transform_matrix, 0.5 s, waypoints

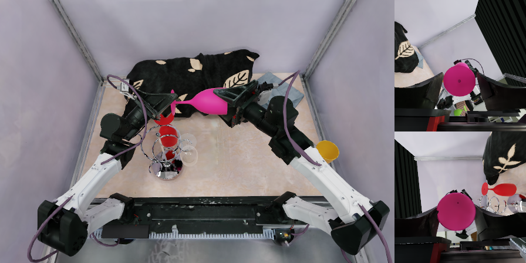R 270 -55 411, 70 71 -2, -2 -1 -100, 81. L 278 83 414, 61 -71 34, -49 0 87, 88. Camera -155 -8 959, 50 3 -87, 0 -100 -3
right matrix: 0.711 -0.021 0.703 0.270 -0.704 -0.011 0.710 -0.055 -0.007 -1.000 -0.023 0.411; gripper: 0.081
left matrix: 0.619 -0.490 0.614 0.278 0.703 -0.003 -0.711 0.083 0.350 0.872 0.343 0.414; gripper: 0.088

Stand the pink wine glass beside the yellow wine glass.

right matrix: 0.650 0.018 0.760 0.259 -0.648 -0.511 0.566 -0.149 0.398 -0.860 -0.320 0.319; gripper: 0.062
left matrix: 0.737 -0.152 0.659 0.284 0.663 -0.028 -0.748 0.197 0.133 0.988 0.080 0.386; gripper: 0.089
